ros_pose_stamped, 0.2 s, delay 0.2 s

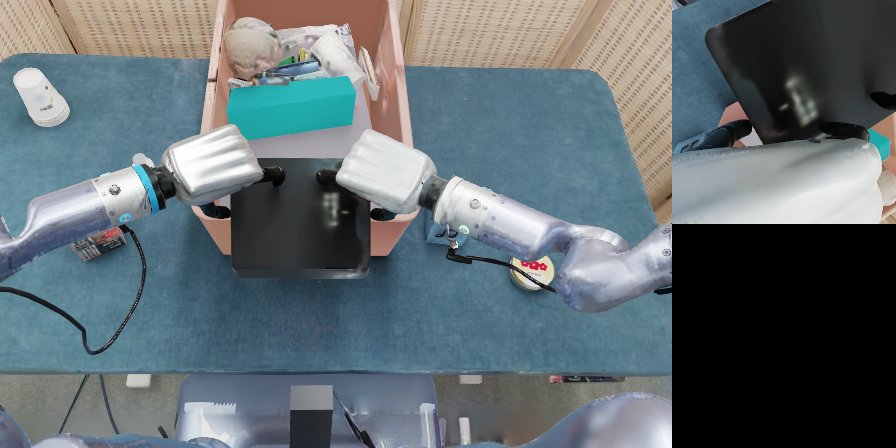R 362 -49 256, 17 27 -95, 37 88 31, 68, tips -1 86 130, -10 142 143, -21 77 98, -34 85 78, -49 82 69. L 360 94 251, 18 -28 -94, 43 -84 33, 69, tips -11 80 134, 0 139 143, 12 80 93, 28 85 80, 45 83 72. Camera 2 7 845, 47 -5 -88, 1 -100 6
right_pose: {position: {x: 0.3615, y: -0.0489, z: 0.2557}, orientation: {x: 0.198, y: 0.967, z: 0.151, w: 0.055}}
right_gripper: {position: 0.0680}
right_thumb: {thumb_x: -0.0010, thumb_y: 0.0859, thumb_z: 0.1299}
right_index: {index_x: -0.0102, index_y: 0.1424, index_z: 0.1429}
right_middle: {middle_x: -0.0208, middle_y: 0.0774, middle_z: 0.0983}
right_ring: {ring_x: -0.0338, ring_y: 0.0850, ring_z: 0.0781}
right_little: {little_x: -0.0494, little_y: 0.0820, little_z: 0.0685}
left_pose: {position: {x: 0.3599, y: 0.0935, z: 0.2510}, orientation: {x: 0.958, y: 0.232, z: 0.054, w: 0.160}}
left_gripper: {position: 0.0691}
left_thumb: {thumb_x: -0.0111, thumb_y: 0.0801, thumb_z: 0.1336}
left_index: {index_x: -0.0001, index_y: 0.1394, index_z: 0.1427}
left_middle: {middle_x: 0.0122, middle_y: 0.0805, middle_z: 0.0932}
left_ring: {ring_x: 0.0278, ring_y: 0.0854, ring_z: 0.0798}
left_little: {little_x: 0.0445, little_y: 0.0831, little_z: 0.0717}

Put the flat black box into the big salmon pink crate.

right_pose: {position: {x: 0.4226, y: -0.0323, z: 0.2659}, orientation: {x: 0.189, y: 0.967, z: 0.164, w: 0.053}}
right_gripper: {position: 0.0653}
right_thumb: {thumb_x: -0.0011, thumb_y: 0.0852, thumb_z: 0.1306}
right_index: {index_x: -0.0102, index_y: 0.1425, index_z: 0.1429}
left_pose: {position: {x: 0.4204, y: 0.0830, z: 0.2634}, orientation: {x: 0.959, y: 0.218, z: 0.053, w: 0.176}}
left_gripper: {position: 0.0666}
left_thumb: {thumb_x: -0.0111, thumb_y: 0.0793, thumb_z: 0.1343}
left_index: {index_x: -0.0001, index_y: 0.1396, index_z: 0.1427}
